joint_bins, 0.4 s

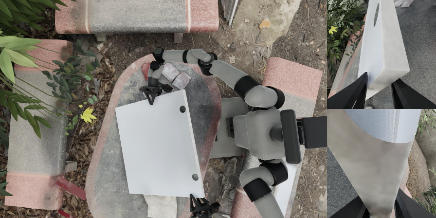R joints -41 38 -42 -38 6 -88 -48, 465 -198 183, 12 93 -36, 60 22 77, 27. L joints -12 118 -40 -116 16 -66 -13, 304 275 273, 33 -85 -41, -81 -3 -58, 32. Camera 419 -88 1390, -1 -6 -100, -100 9 0

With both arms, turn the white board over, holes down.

138 163 119 65 176 179 125 0 109 136 131 127 173 131 85 1
